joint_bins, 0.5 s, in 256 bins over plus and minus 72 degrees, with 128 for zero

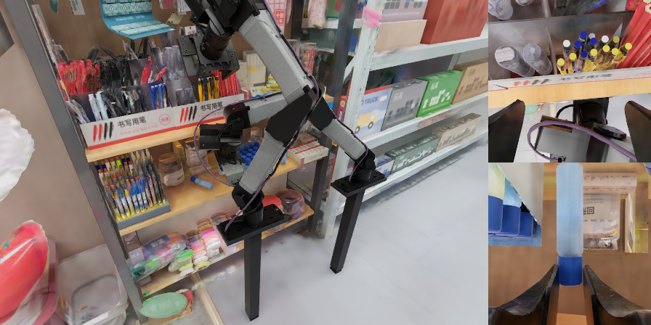R joints 75 138 128 -72 37 -105, 253 223 136, 61 -5 -79, 5 100 -3, 21. L joints 33 65 114 -89 28 20, 190 270 423, 82 -3 -57, -2 -100 1, 87. Camera -519 521 604, 76 -39 -53, -46 -89 -1

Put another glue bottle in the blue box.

129 101 98 137 107 125 30 128 128 128 128 128 128 255
